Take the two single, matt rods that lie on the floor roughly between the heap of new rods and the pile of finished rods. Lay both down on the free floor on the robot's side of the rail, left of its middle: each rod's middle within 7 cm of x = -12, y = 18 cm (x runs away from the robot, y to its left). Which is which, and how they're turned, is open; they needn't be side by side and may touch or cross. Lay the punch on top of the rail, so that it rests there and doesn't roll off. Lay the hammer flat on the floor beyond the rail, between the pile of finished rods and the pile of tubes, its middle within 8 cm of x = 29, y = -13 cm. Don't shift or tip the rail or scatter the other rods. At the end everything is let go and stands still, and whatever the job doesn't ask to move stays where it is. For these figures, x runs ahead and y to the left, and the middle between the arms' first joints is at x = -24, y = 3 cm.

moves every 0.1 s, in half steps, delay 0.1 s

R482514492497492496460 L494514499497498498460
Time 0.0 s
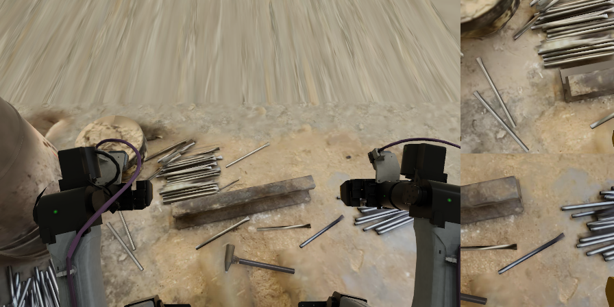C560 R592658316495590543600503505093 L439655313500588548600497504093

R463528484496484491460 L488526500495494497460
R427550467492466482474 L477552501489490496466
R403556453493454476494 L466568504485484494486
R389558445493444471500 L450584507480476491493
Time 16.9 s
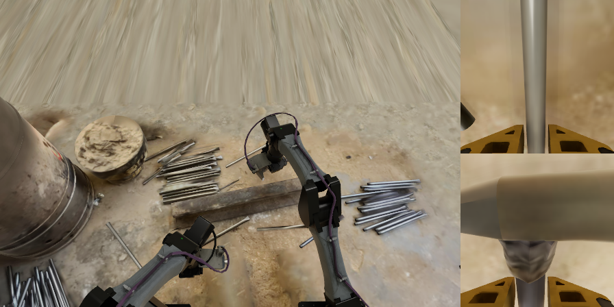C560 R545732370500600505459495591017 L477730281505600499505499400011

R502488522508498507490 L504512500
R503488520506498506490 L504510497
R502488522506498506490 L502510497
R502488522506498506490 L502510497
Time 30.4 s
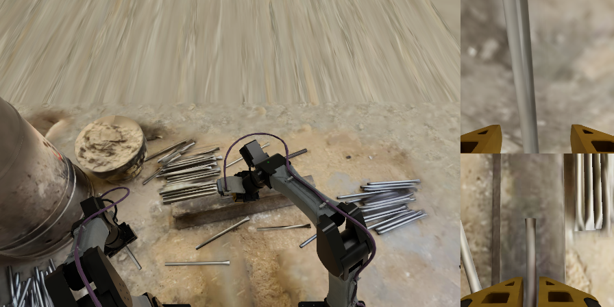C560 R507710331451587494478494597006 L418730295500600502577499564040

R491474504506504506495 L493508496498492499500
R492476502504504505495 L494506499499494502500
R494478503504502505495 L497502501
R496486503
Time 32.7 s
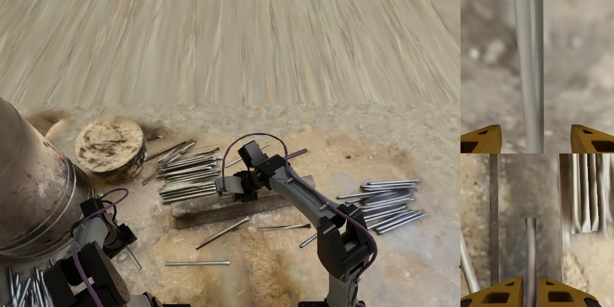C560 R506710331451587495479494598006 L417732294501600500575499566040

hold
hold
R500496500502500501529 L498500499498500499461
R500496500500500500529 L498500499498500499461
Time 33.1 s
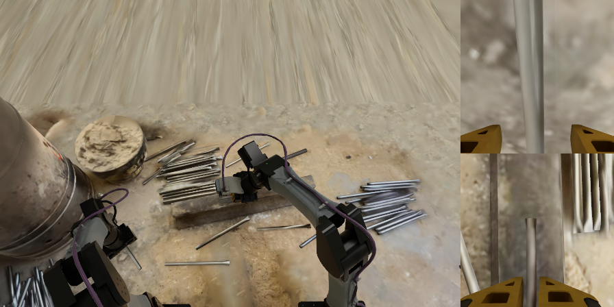C560 R506710331451587495479494598014 L417732294501600500575500566018

R500490500500500500520 L498500499497500501483
R501484498 L498498499497500501491
R502470497 L498500499498500499491
R502456497 L499500497498500499491
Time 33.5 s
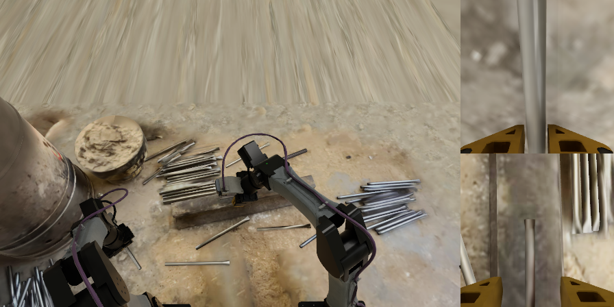C560 R507710331451587495479494598033 L417732294501600500575500566010

R504436497 L501474498
R506422494 L504450497
R511414488 L513402498500510500491
R517408482 L523358499502518501491
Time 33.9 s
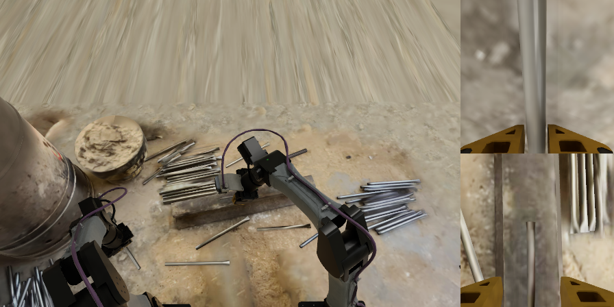C560 R506704331452587494479495598033 L417729294502600498575500566010

R519410478 L557340495502546501491
R522408478507500504500 L593346485498572499491
R521412479507500504500 L624388466491594495491
R521420482507500504500 L631418449488602493491
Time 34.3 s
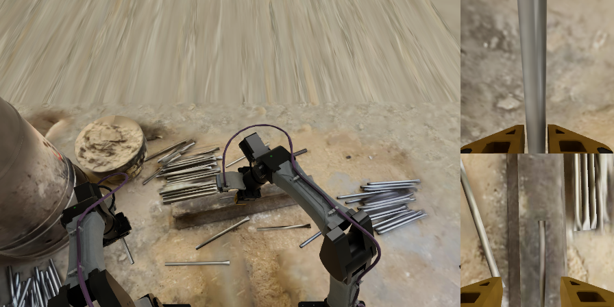C560 R508697328453588492479497598033 L425707298498600503591500541010

R516434488509500505500 L625442443489606496491
R513448493509500505500 L620452445495608497491
R509454496509500505500 L613464444497608498491
R510458499507500504500 L610476437497608498491
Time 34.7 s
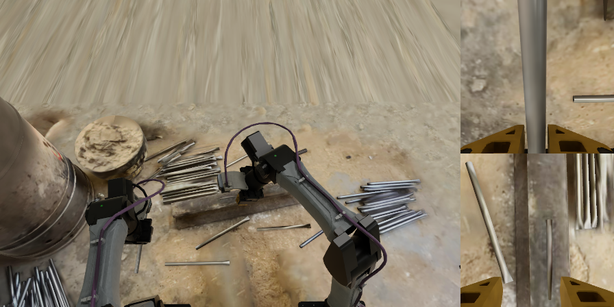C560 R509694327453588492479497598033 L442701294500600501600500492010

R510458499507500504500 L607492431494608499491
R509458500509500505500 L601498428494608499491
R504460500509498505500 L598508426494606499491
R502468501509498505500 L594514426497604498491
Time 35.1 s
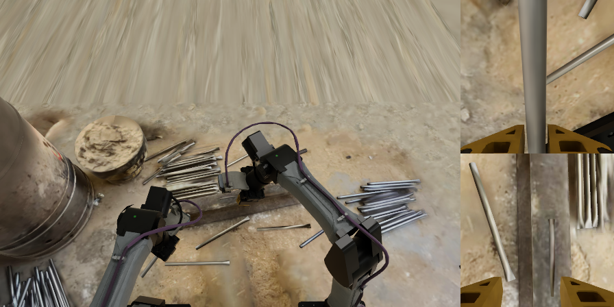C560 R510691326452587494479495598033 L462700286500600499574500433010

R501486503 L589530421497604498491
L587542422499602497491
R502508501 L577570435503590495491
R502508501 L569590449505576491491
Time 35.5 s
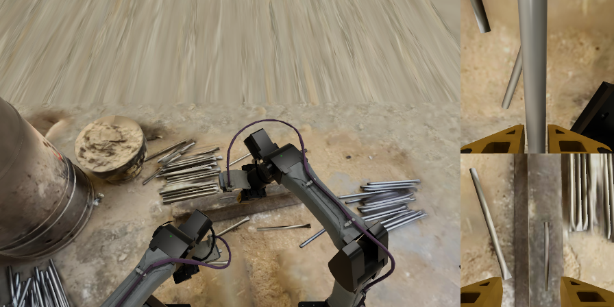C560 R510688326451587496478492597033 L476708273495600495525496403010

R502508501 L549594473507550488491
R502508501 L539588492508530486491
R502508501 L533570507508514486491
R502508501 L529556509508508486491
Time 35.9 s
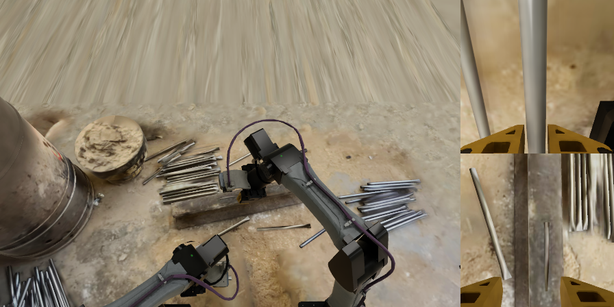C560 R510688326451587496478492597033 L478723268494600495505495400010

R502508501 L527540508508506486491
R502508501 L523534504507504488491
R502508501 L520526502506504490491
R500506500 L516520500503504490491
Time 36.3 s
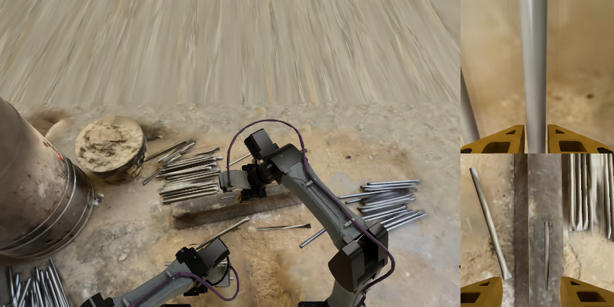C560 R510688326451587496478493597033 L480729269496600497503497400010

R500506500 L514512499502502492491
R500504500 L513506498502502492491
R500504500 L509502496501502494491
L507500495
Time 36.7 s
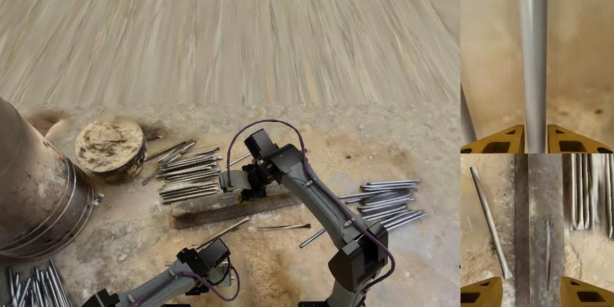C560 R510688326451587495478493597033 L481731270498600498503498400010

L507500492
L507500492
L506500494
L505498496
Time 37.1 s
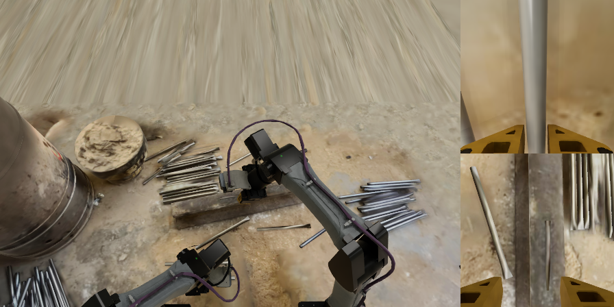C560 R510688326451587495478493597033 L481731270497600498502498400010

L505496498
L505496498
L503498499
hold
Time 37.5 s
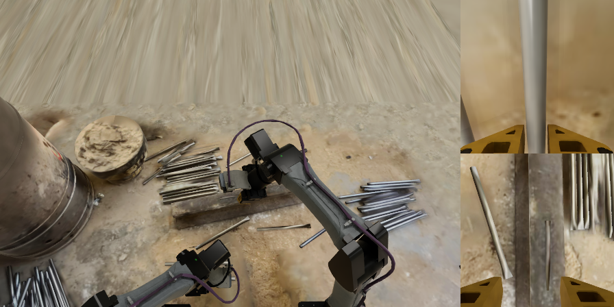C560 R510688326451587495478493597033 L481731270499600499502499400010

hold
hold
hold
L503500499500500500527
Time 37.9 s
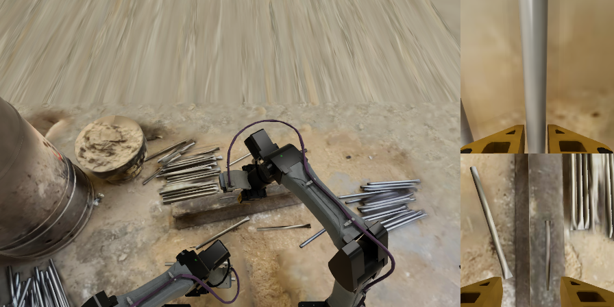C560 R510688326451587495478493597033 L482731270499600499502499400010

L502500501500500500527
L500500500500500500521
hold
hold
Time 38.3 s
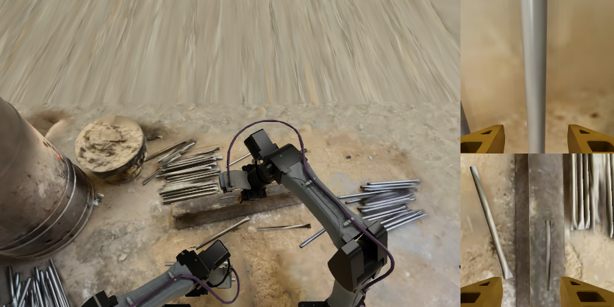C560 R510689326451587495478493597033 L482731269499600499502499400036

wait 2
L502478501
L502458501
L506418506
L509386509
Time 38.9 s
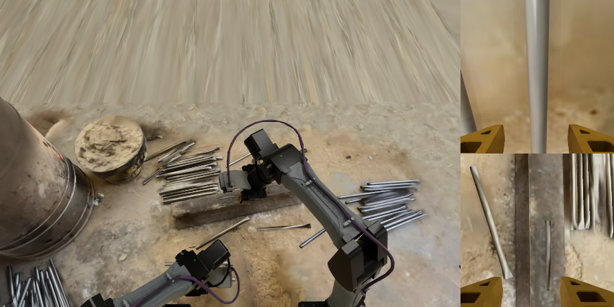C560 R510689326451587495478493597033 L483727271501600501502501400036

L506388506495498504500
L497406498492500510500
L483448486488500514500
L477474483488498514500
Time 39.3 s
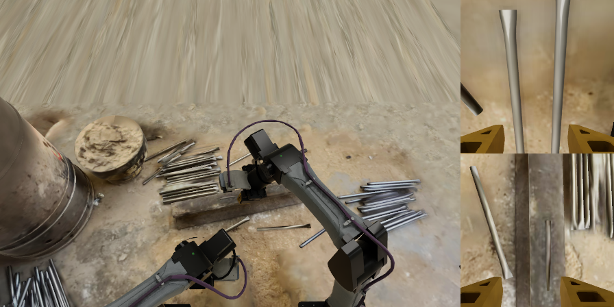C560 R510689326451587495478493597033 L487711274505600503502503400036

L477492483489500512500
L484494487492500510500
L489494491493500508500
L490494492494500506500
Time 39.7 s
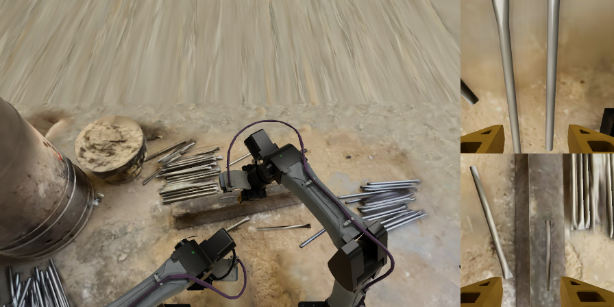C560 R510689326451587495478493597033 L486710273502600501502501400036

L493494496495500504500
L497496498
hold
hold
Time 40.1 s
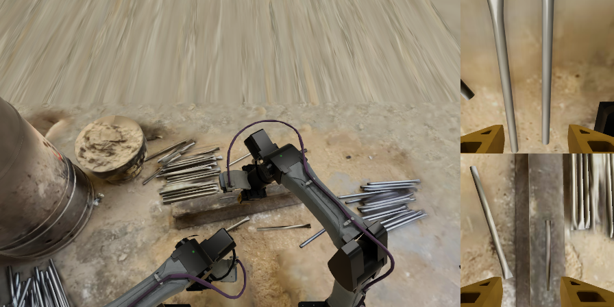C560 R510689326451587495478493597033 L485710272500600499502499400036

hold
hold
hold
hold
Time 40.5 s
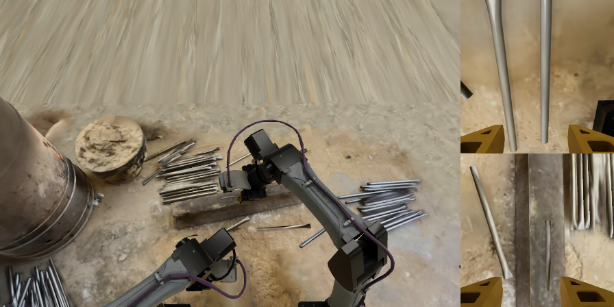C560 R510689326451587495478493597033 L485710272499600499502499400036

hold
hold
hold
hold
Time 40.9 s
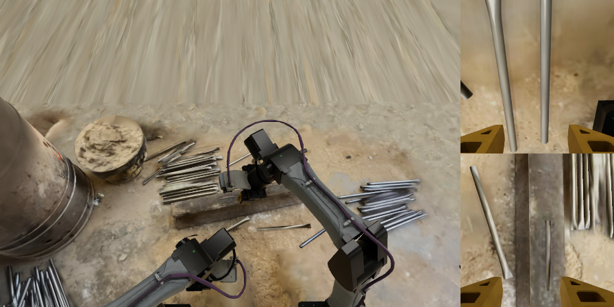C560 R510689326451587495478493597033 L485710272499600499501499400036

hold
hold
hold
hold
